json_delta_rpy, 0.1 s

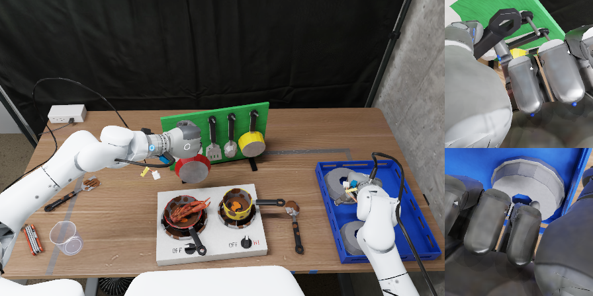R 484 -412 105, 2 0 -100, -74 67 -2, 57, tips -69 -129 234, -66 -198 235, -30 -144 134, -9 -147 130, 10 -154 122. L 612 86 265, 90 8 -44, 12 -99 6, 15, tips -57 157 221, -58 181 223, -30 153 127, -9 155 124, 10 161 115. Camera -88 3 1013, 66 -3 -75, -4 -100 0

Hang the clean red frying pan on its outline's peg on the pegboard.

{"right": {"position": {"x": -0.4, "y": -1.1, "z": -1.0}, "rotation": {"roll": 0.1, "pitch": 0.0, "yaw": -0.4}, "grip": 0.62}, "left": {"position": {"x": 4.4, "y": 1.5, "z": -2.5}, "rotation": {"roll": -0.1, "pitch": 0.0, "yaw": 0.1}, "grip": 0.00}}
